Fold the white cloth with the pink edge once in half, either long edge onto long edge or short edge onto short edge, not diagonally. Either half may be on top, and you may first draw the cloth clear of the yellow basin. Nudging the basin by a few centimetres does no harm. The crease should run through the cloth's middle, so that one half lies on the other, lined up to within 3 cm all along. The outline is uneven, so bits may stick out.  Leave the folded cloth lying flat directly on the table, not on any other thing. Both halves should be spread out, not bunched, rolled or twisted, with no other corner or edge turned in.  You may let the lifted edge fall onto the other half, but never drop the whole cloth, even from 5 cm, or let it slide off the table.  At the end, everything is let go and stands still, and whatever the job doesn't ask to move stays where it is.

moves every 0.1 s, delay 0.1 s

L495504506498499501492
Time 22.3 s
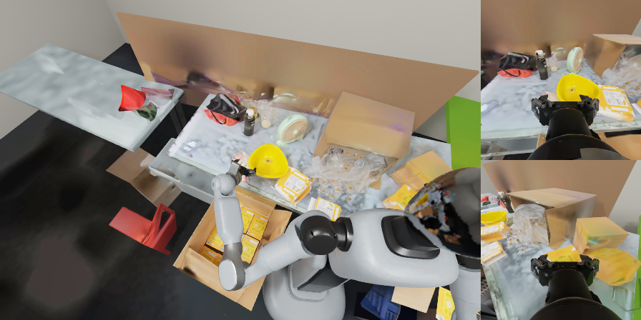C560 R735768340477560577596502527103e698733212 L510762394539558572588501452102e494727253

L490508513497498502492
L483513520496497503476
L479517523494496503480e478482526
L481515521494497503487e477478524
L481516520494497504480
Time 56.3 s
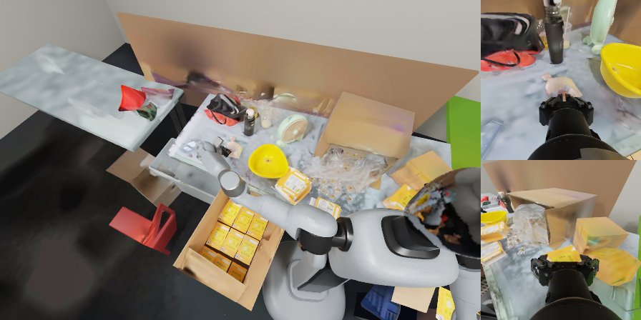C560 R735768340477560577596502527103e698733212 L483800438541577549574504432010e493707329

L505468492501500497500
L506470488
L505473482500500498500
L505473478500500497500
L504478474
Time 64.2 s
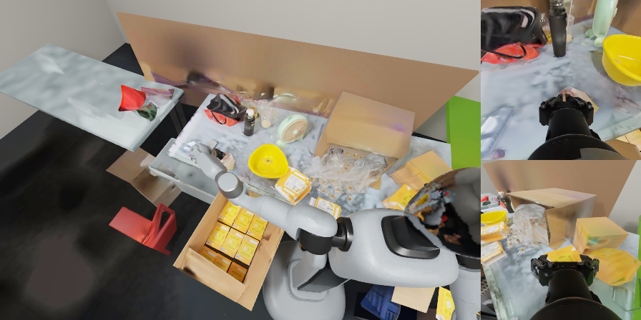C560 R735768340477560577596502527103e698733212 L474801434537579549574507433010e492707328

L499500500500500500516
L499500500500500500516
L500500500500500500512
hold
hold
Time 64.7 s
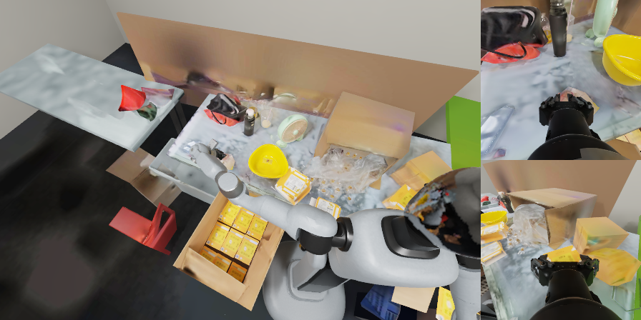C560 R735768340477560577596502527103e698733212 L474801434537579549574507433024e492707328

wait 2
L499495499
L499490497
L497483493501500500505
L498478490502500500505
L496475478505498500517
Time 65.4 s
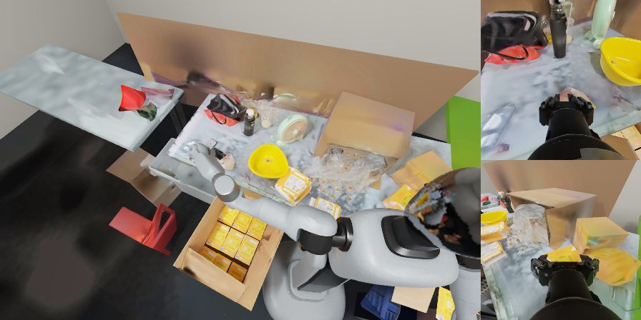C560 R735768340477560577596502527103e698733212 L472795430537579550575507434028e486702319

L495474467508497499515
L497480464506499500524
L503486473504500500517
L505490480503500499511
L500492483503500500500
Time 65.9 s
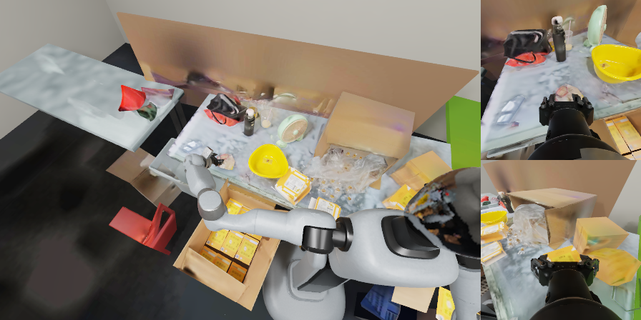C560 R735768340477560577596502527103e698733212 L468786418534572560578513439055e474689299

L499494486503500500500
L500497487501500500508
L500497490501500500508
L499496493501499500505
L499498492501499500500
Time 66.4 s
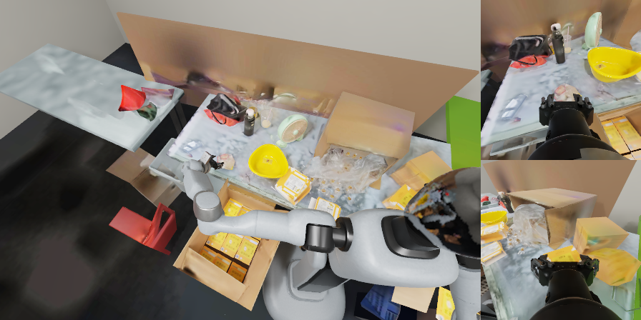C560 R735768340477560577596502527103e698733212 L467782412534570563579516441064e472679295

L499497493
L498498493501500500500
L499497495
L499500496
hold
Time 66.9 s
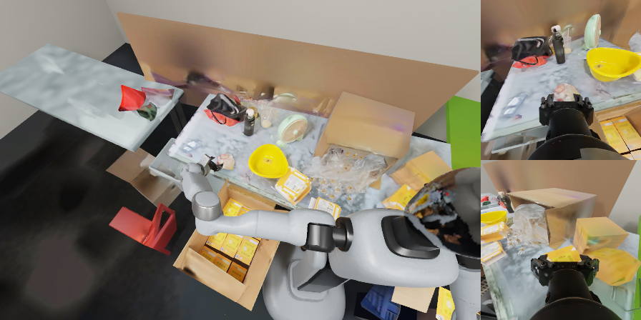C560 R735768340477560577596502527103e698733212 L467781409534568565579517441064e472675293

hold
hold
hold
hold
hold
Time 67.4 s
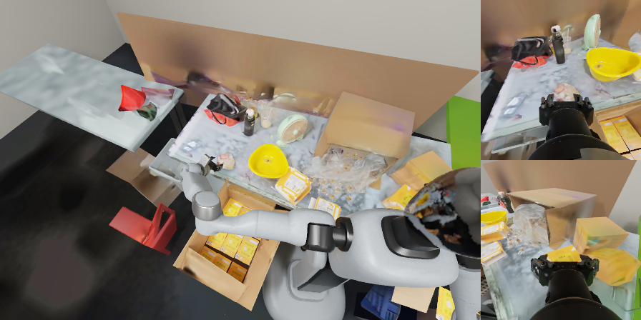C560 R735768340477560577596502527103e698733212 L467781409534568565579517441064e472675293

hold
hold
hold
hold
hold
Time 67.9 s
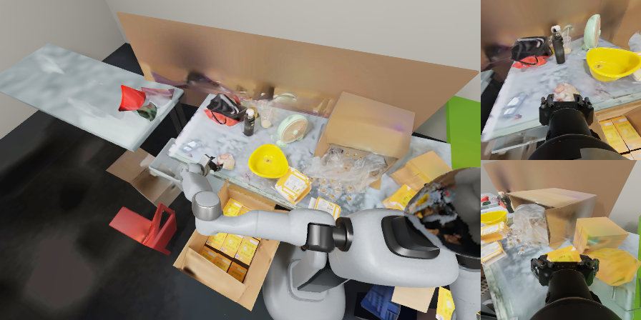C560 R735768340477560577596502527103e698733212 L467781409534568565579516441064e472675293

hold
hold
hold
hold
hold
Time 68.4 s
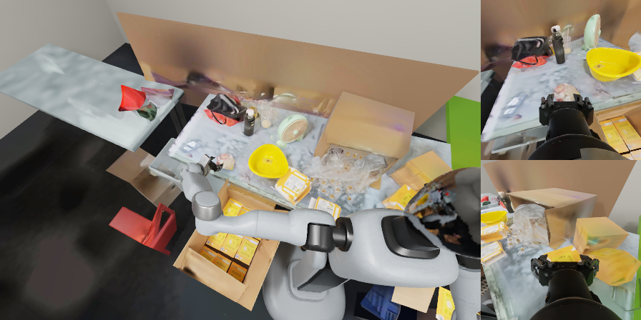C560 R735768340477560577596502527103e698733212 L467781409534568565579516441064e472675293

done
